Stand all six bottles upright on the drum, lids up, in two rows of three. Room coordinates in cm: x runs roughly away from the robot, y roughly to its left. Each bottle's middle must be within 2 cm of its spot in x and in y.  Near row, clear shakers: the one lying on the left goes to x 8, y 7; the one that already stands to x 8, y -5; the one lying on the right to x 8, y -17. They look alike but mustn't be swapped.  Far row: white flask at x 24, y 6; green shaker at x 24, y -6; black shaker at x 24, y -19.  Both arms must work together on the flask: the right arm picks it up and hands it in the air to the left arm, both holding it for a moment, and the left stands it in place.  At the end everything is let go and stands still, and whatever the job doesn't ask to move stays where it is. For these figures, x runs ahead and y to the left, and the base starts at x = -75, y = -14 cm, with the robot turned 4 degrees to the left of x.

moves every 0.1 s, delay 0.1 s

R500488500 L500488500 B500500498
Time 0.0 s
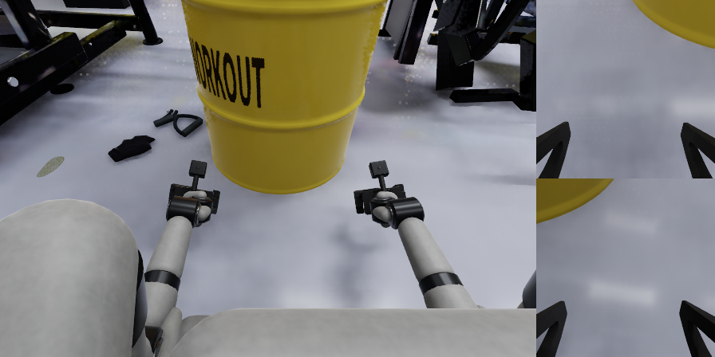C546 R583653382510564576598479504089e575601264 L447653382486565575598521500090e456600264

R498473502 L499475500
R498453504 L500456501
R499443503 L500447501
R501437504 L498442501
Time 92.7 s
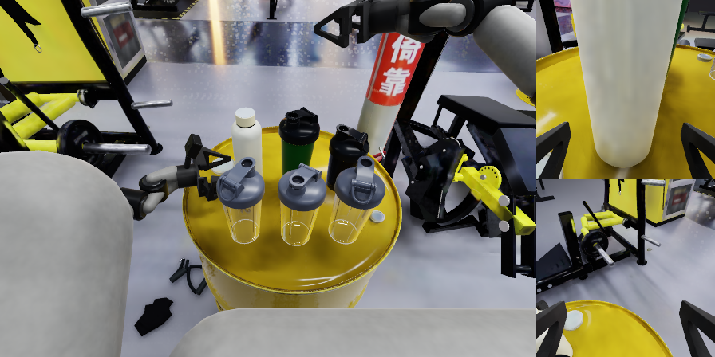C545 R529541407422526557558499581089e597542298 L478618377593513534534498406089e427575279

L491497496
L493497497
L493497497
L493497497
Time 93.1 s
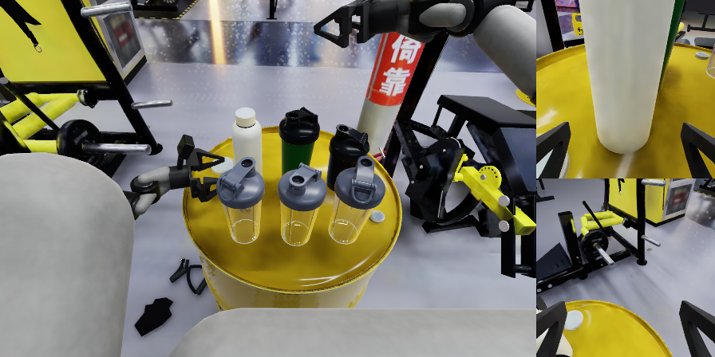C545 R529541407422526557558499581089e597542298 L474618376593514534534498406089e426574278

L492497497
L495498498
L498498500
L500498500
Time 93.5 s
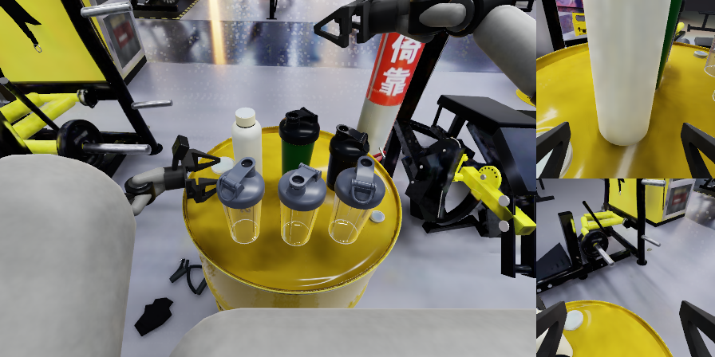C545 R529541407422526557558499581089e597542298 L472618375593514534534498406089e425574277

L500498500
L500498500
L500498500
L500498500
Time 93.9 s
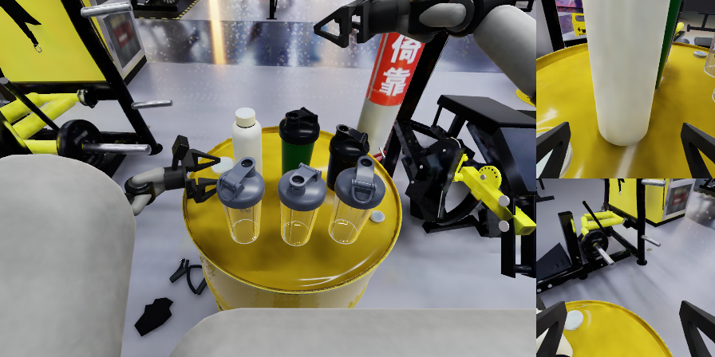C545 R529541407422526557558499581089e597542298 L472618375593514534534498406089e425574277

hold
hold
hold
hold
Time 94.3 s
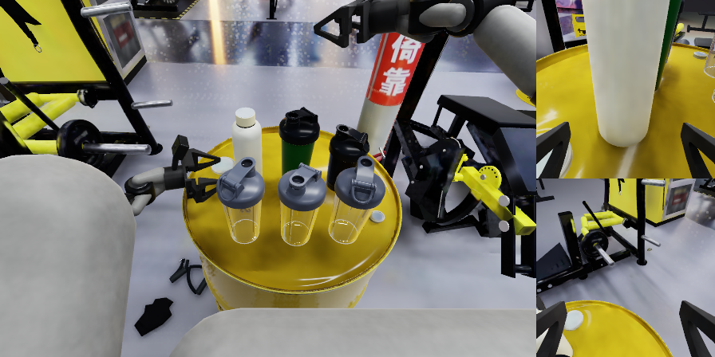C545 R529541407422526557558499581089e597542298 L472617375593513534534498406089e425574277

hold
hold
hold
hold
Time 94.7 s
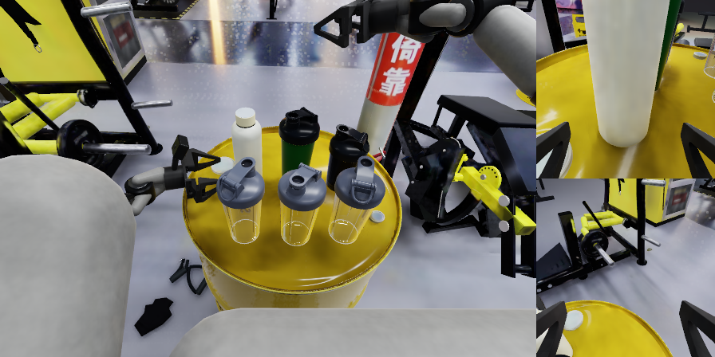C545 R529541407422526557558499581089e597542298 L472617375593513534534498406089e425574277

done
